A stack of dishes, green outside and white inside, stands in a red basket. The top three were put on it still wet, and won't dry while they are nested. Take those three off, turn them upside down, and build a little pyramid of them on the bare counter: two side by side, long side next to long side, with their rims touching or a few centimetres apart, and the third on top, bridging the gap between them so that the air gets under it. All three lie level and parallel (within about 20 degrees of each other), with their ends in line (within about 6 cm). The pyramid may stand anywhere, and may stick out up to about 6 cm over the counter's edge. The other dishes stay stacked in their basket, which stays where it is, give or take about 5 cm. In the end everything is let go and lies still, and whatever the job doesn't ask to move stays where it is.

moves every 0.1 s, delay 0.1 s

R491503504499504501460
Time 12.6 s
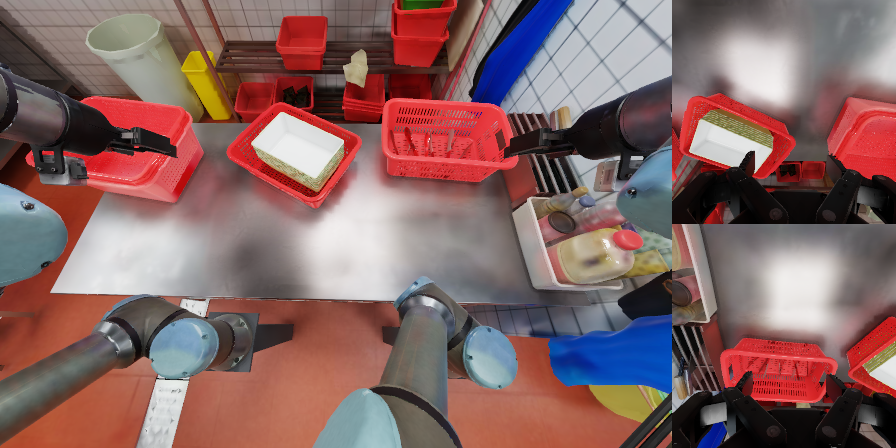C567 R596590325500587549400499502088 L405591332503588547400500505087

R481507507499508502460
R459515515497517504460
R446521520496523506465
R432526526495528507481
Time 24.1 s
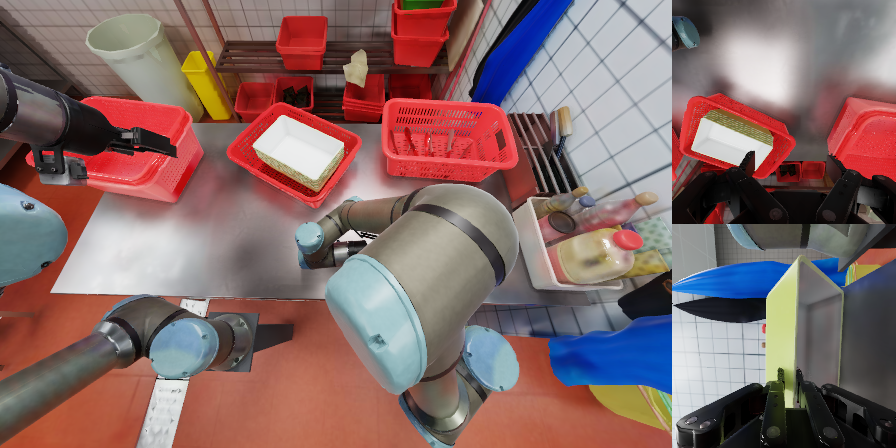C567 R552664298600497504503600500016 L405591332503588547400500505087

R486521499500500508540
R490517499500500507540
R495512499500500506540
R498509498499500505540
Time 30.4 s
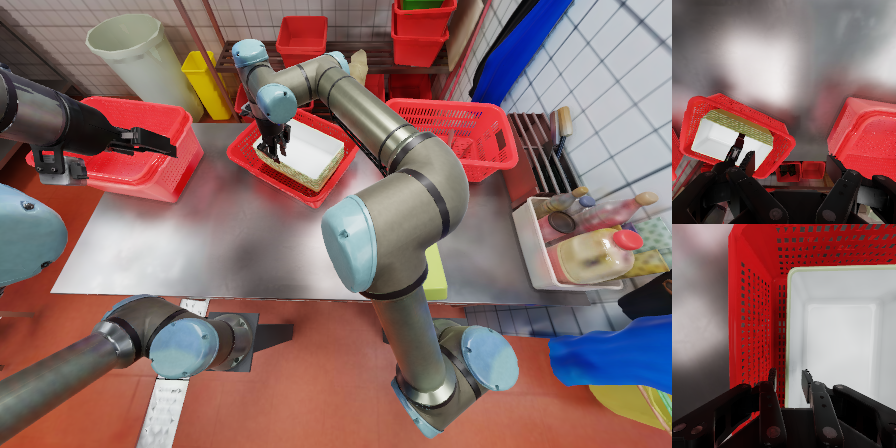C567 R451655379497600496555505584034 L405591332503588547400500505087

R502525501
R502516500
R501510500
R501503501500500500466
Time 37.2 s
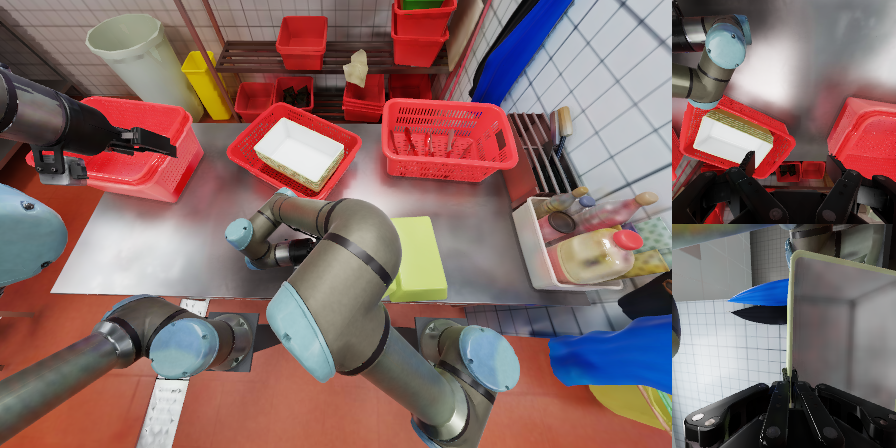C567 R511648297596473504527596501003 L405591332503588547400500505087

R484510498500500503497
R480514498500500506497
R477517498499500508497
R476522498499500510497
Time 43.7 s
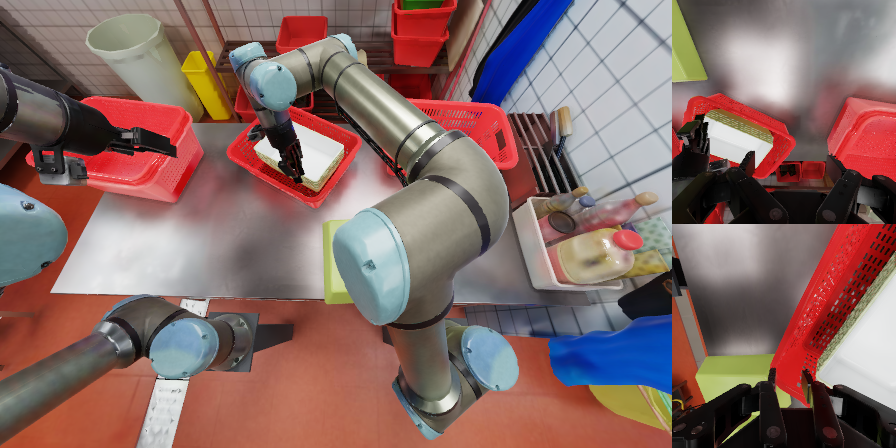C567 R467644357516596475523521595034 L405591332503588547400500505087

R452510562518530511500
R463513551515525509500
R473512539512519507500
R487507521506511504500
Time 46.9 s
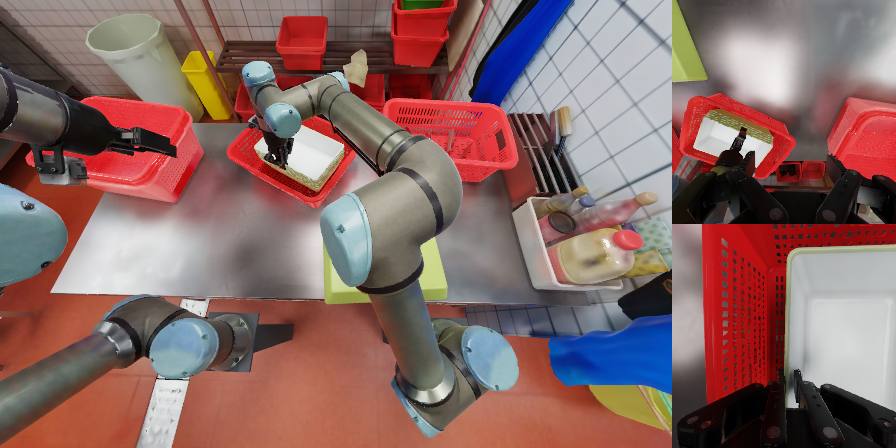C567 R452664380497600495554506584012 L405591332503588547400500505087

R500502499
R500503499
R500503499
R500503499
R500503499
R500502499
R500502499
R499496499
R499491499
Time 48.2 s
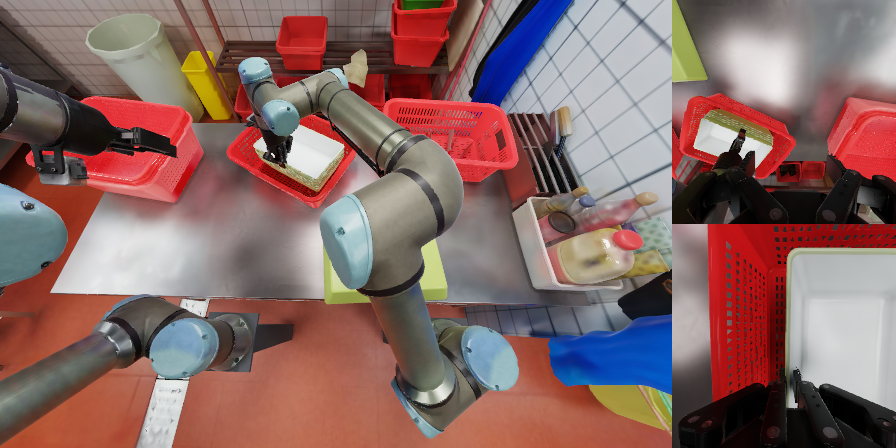C567 R452660380501600499555500584009 L405591332503588547400500505087

R501466502525500485492
R501454501519500489495
R500445501506500497500
R498445499497500503500
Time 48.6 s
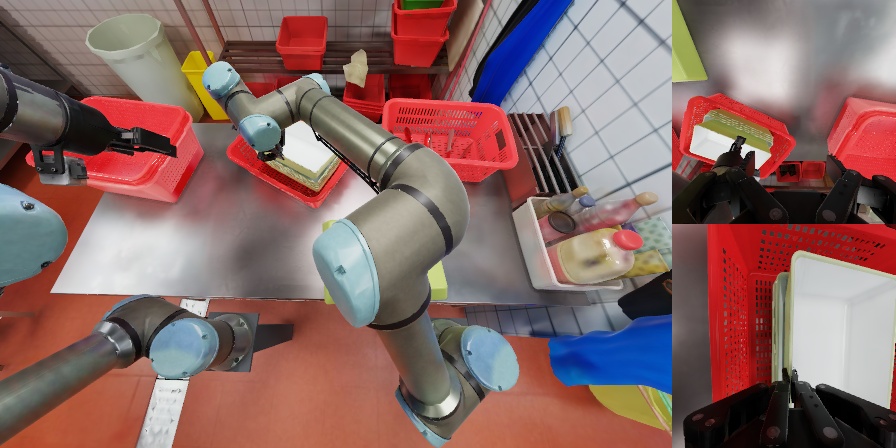C567 R452647380518596523552471580003 L405591332503588547400500505087

R497458499493500507500
R498470499495500506497
R499486499498500503497
R500489501
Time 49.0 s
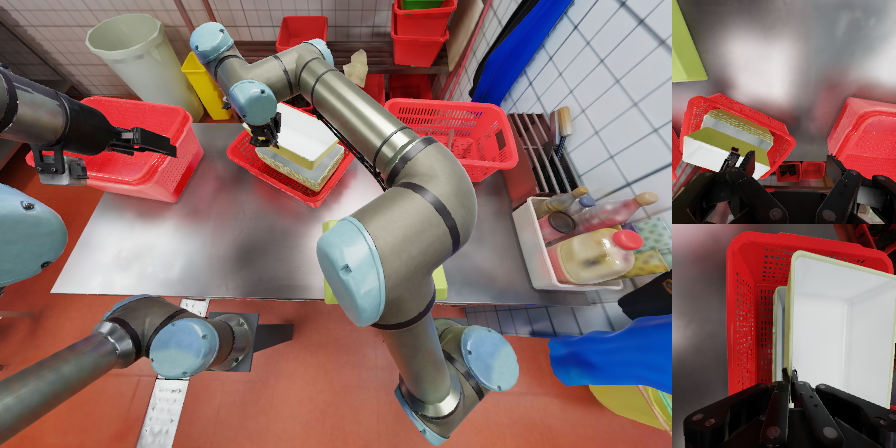C567 R452636380511598515554481582003 L405591332503588547400500505087

R500495501
R500496501
R500497500
R501498500
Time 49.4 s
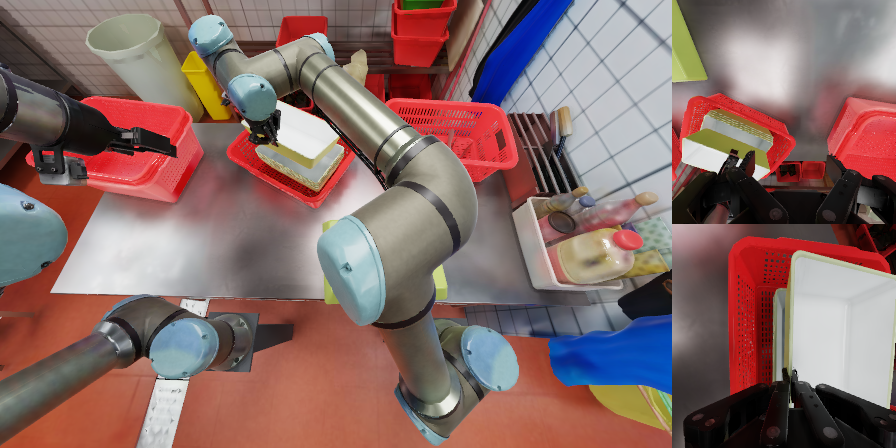C567 R452636380511598516554481582003 L405591332503588547400500505087

R501498500
hold
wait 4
R505495494497496501497
R511491488494493503497
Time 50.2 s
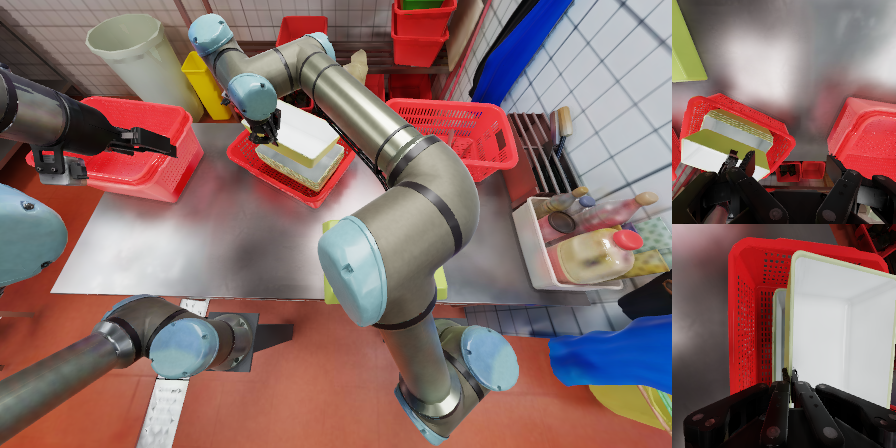C567 R452635380510598516553481583003 L405591332503588547400500505087

R525481474488486506497
R534474466484482508497
R543469457479477508497
R544469455478475507497
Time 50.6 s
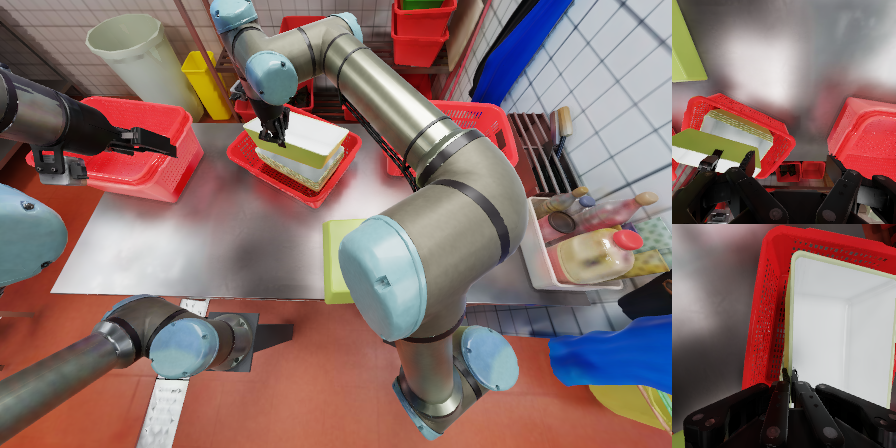C567 R463626368500600498535501594003 L405591332503588547400500505087

R546471454477474505497
R546472454477475504497
R546475455476475501497
R546477456476475500497
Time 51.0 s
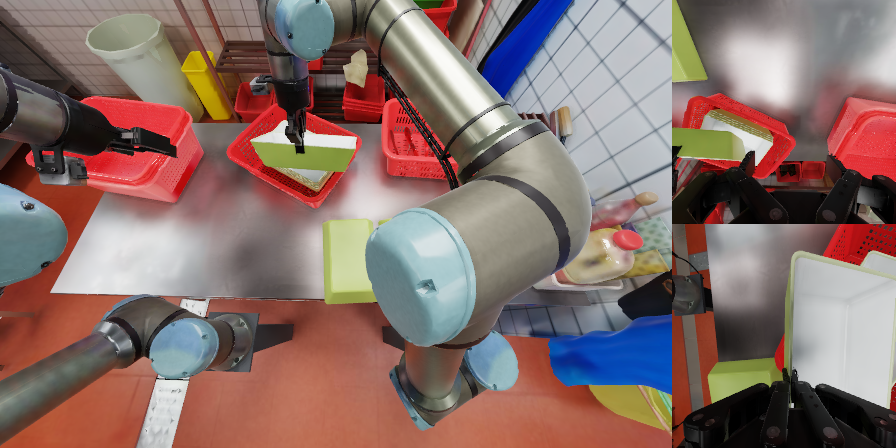C567 R478617353499596472507527596003 L405591332503588547400500505087

R546480457476475498497
R547484458476476496497
R546487459477475494497
R546489461478475493497
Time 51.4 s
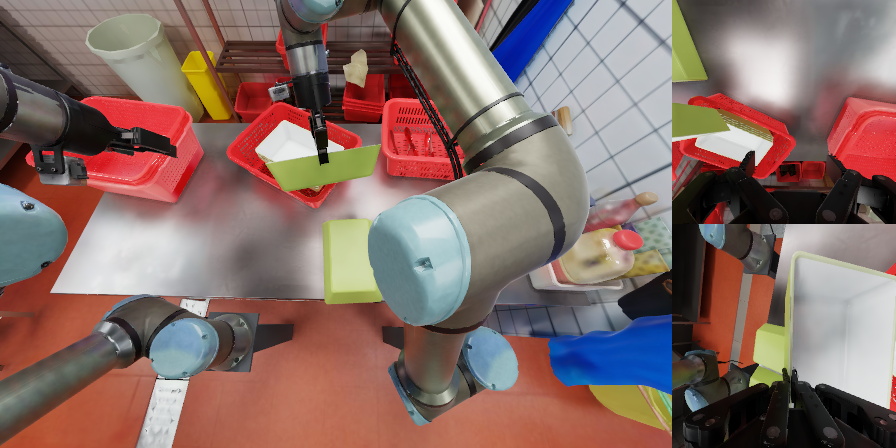C567 R497609335517582445478558578003 L405591332503588547400500505087

R545493463478475491497
R544495463479475489497
R542498465480475486497
R541500466481475485497
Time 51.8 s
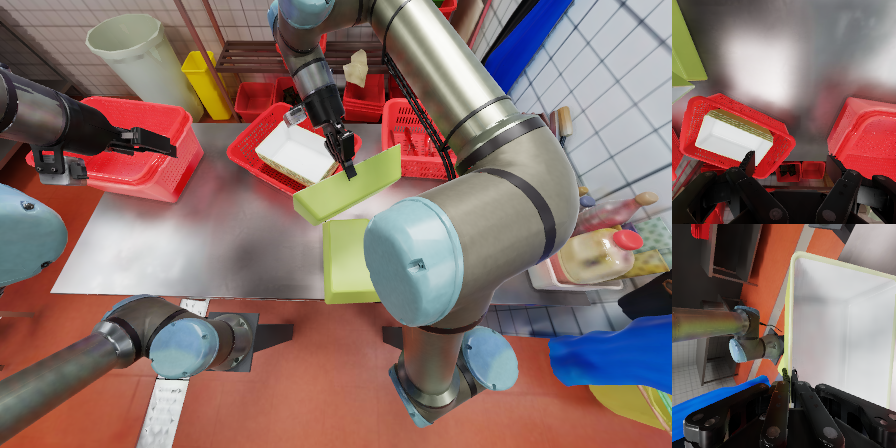C567 R511607323542564435466577554003 L405591332503588547400500505087

R539502469482475484497
R538505470483475483497
R535509473485475481497
R534511475486475480497
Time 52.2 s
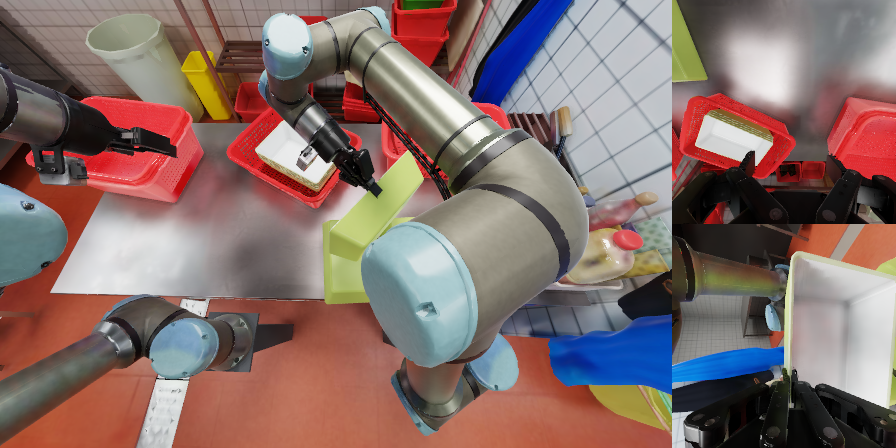C567 R527609311575535444473594521003 L405591332503588547400500505087

R531515478488475479497
R529518480489475479497
R525522483492474478497
R522525485493474477497
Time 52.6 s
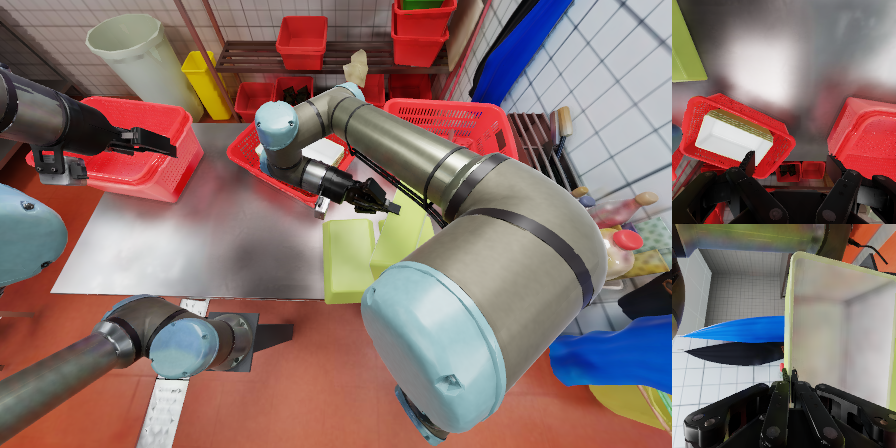C567 R536614304593509465492600504003 L405591332503588547400500505087

R518528488496475477497
R515532490497477477497
R509529493498482482497
R503525495499486487497
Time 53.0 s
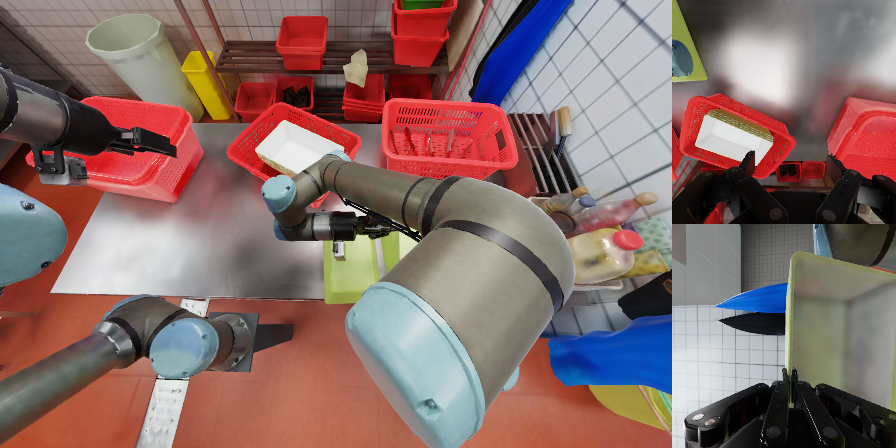C567 R544625299597478497522597500003 L405591332503588547400500505087

R496517498499493494497
R491513499500497497497
R486510499499500501497
R483510499500500503497
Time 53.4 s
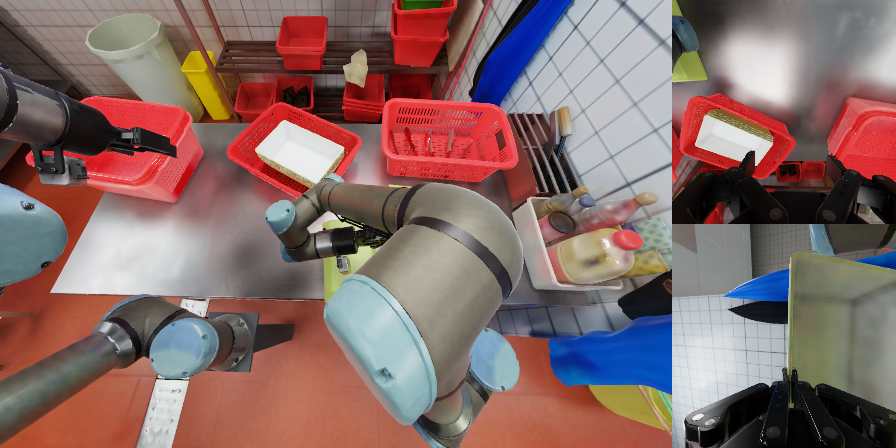C567 R541631299596473503527596501003 L405591332503588547400500505087

R479513499499500506497
R477516499499500508497
R474521498499500510496
R473523498500500511495
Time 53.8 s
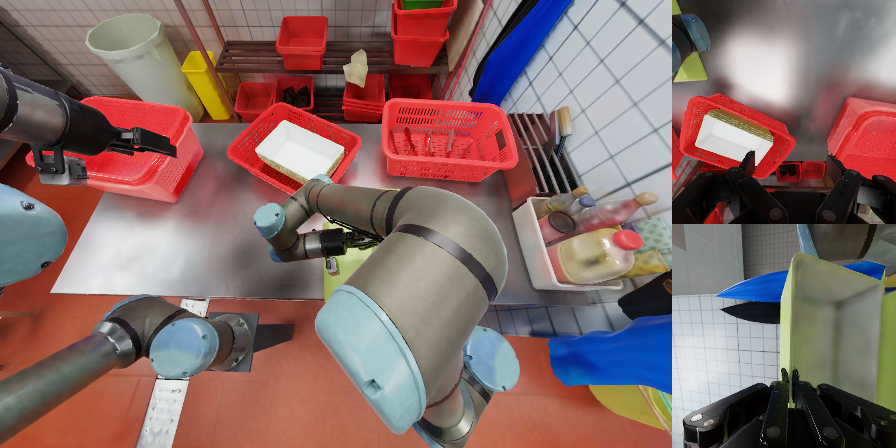C567 R534636298598483504517598500007 L405591332503588547400500505087

R473527498500500511493
R475528499499500512491
R478528499499500511489
R481526499499500511487
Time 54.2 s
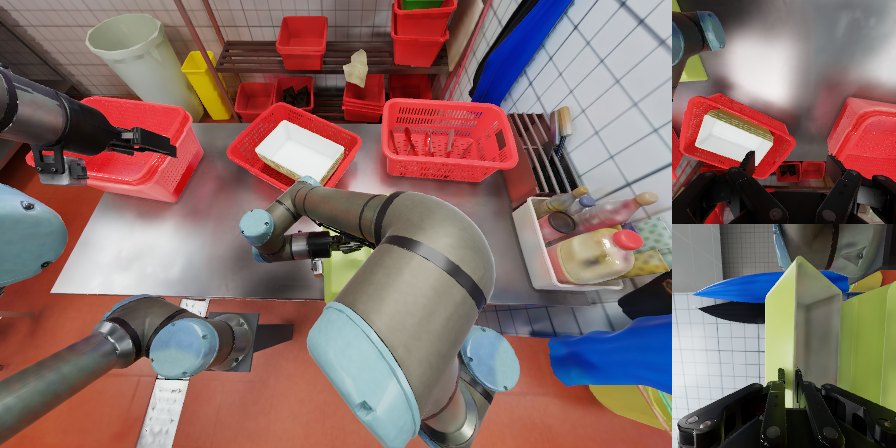C567 R525645298600497504503600500015 L405591332503588547400500505087

R486521499500500508540
R489516499499500507540
R494511499500500506540
R497509499499500506540
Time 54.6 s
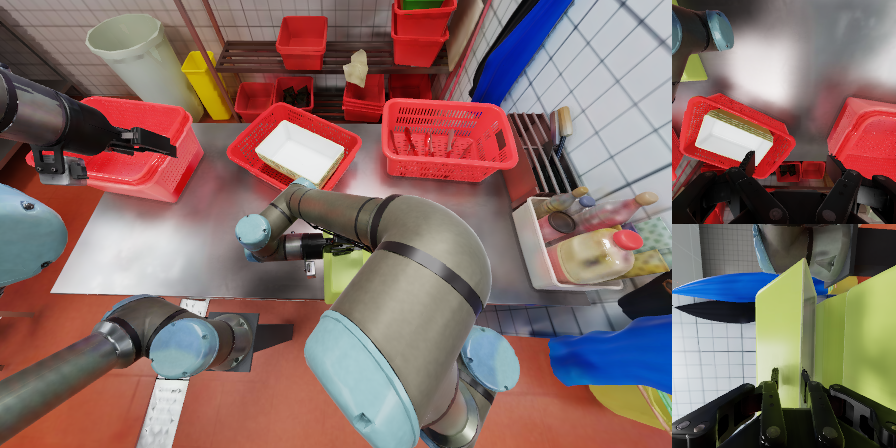C567 R521651298600507504493600500040 L405591332503588547400500505087

R502504499500500505540
R504502499499500505534
R506503500499500508521
R507505500499500511508
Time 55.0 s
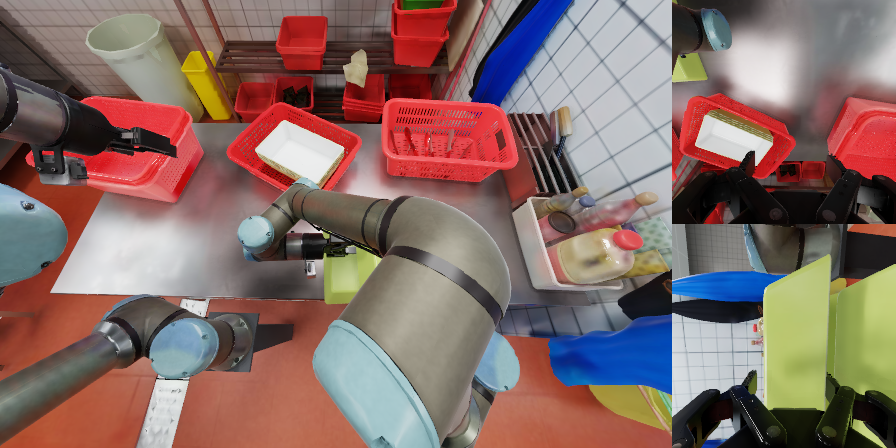C567 R522653298599515504485599499087 L405591332503588547400500505087

R507510500499500515500
R506513500499500518500
R501513499499500516500
R497509499499500513500
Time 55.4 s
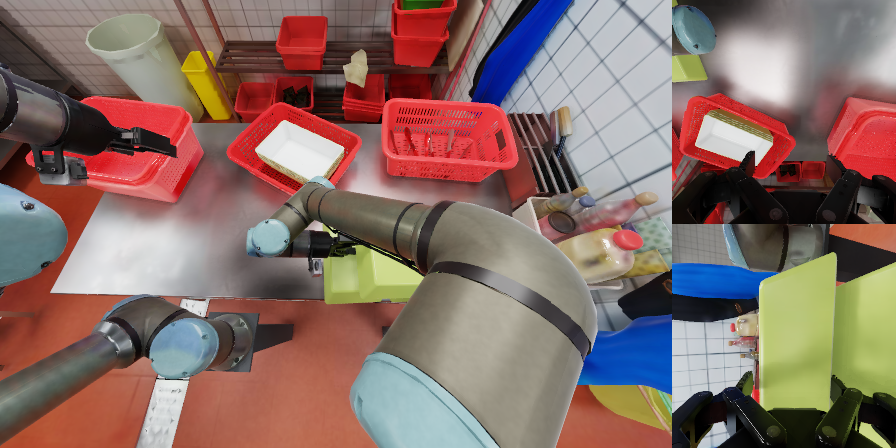C567 R524657298594535504465594499087 L405591332503588547400500505087

R491506499499501507500
R487503499499501504500
R486501499
R487501498
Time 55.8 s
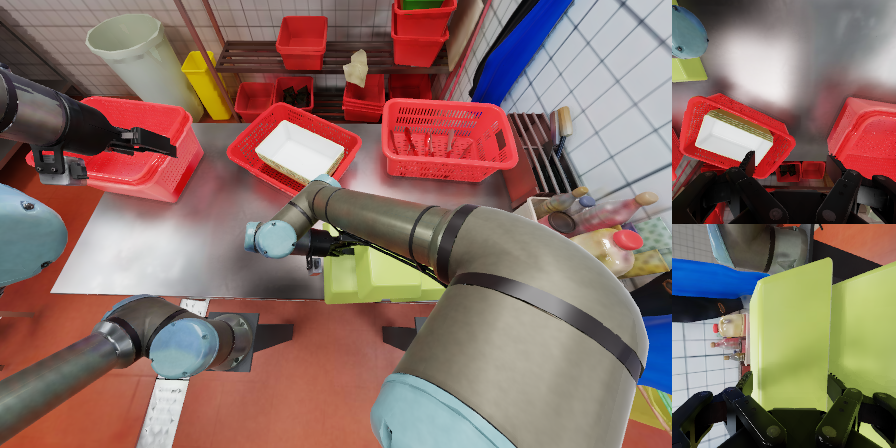C567 R520658298591541503459591499087 L405591332503588547400500505087

R493501498
R496501499
hold
hold
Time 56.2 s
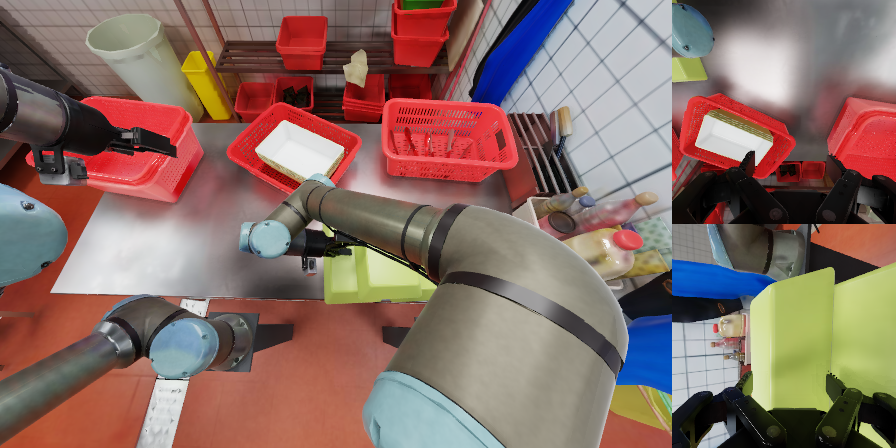C567 R518658298591541503459591498087 L405591332503588547400500505087

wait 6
R498493500
R497486500
R491468499
R488455499
R480441499
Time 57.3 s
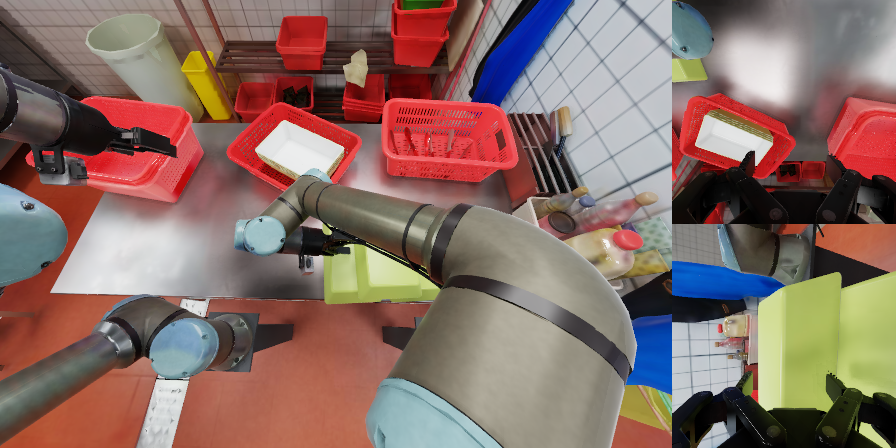C567 R515649298591541503459591498087 L405591332503588547400500505087

R477436499
R475437499
R478442498
R485461499
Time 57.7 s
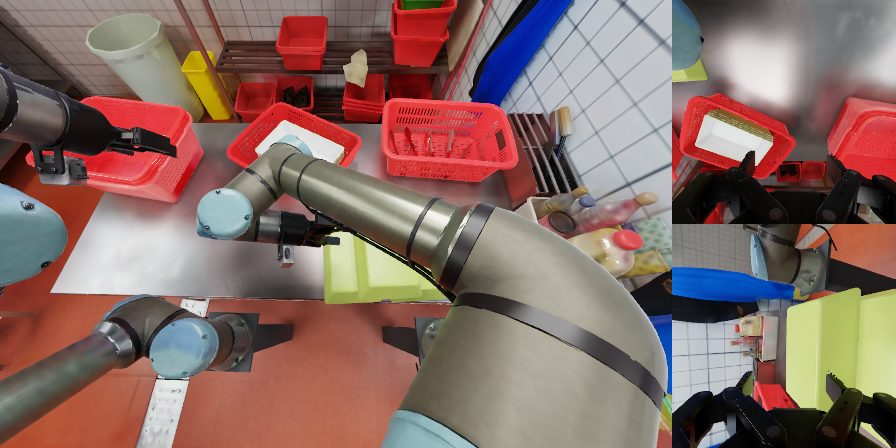C567 R507627297591541503459591498087 L405591332503588547400500505087

R490476499
R497492500
R498496500
hold
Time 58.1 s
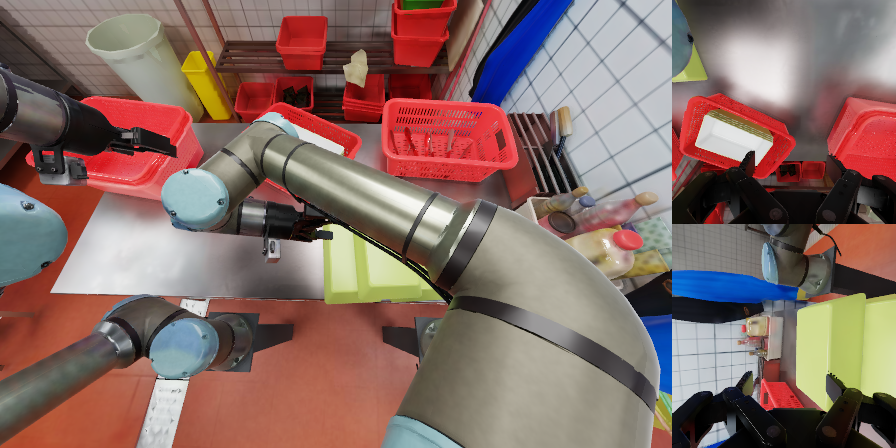C567 R505621297591541503459591498087 L405591332503588547400500505087

hold
hold
hold
hold
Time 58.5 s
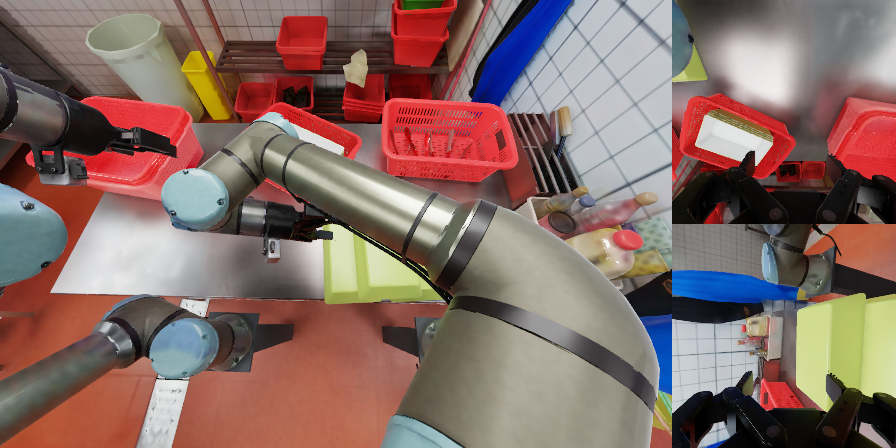C567 R505621297591541503459591498087 L405591332503588547400500505087

hold
hold
hold
hold
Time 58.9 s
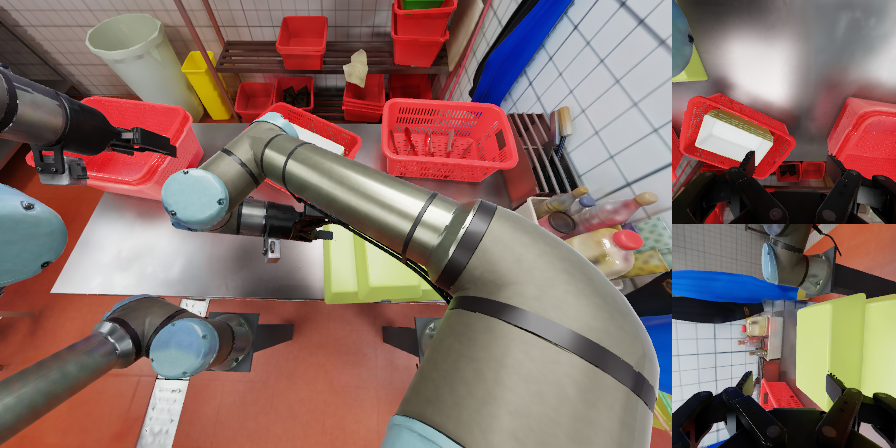C567 R505621297591541503459591498087 L405591332503588547400500505087

hold
hold
hold
hold
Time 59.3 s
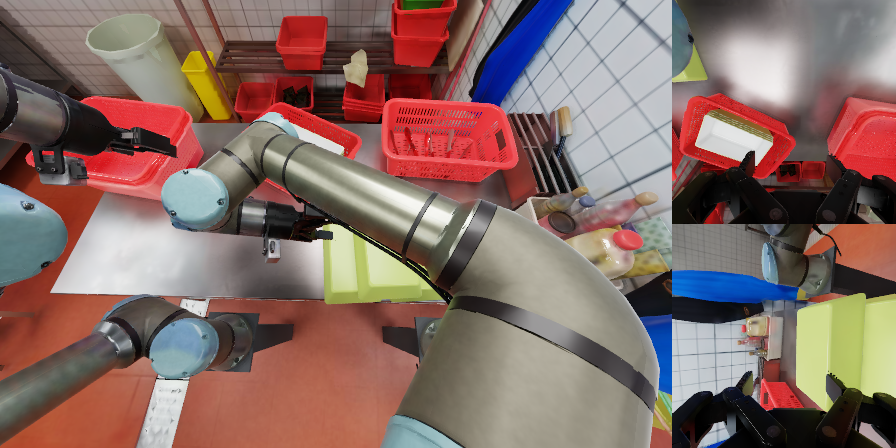C567 R505621297591541503459591498087 L405591332503588547400500505087

done
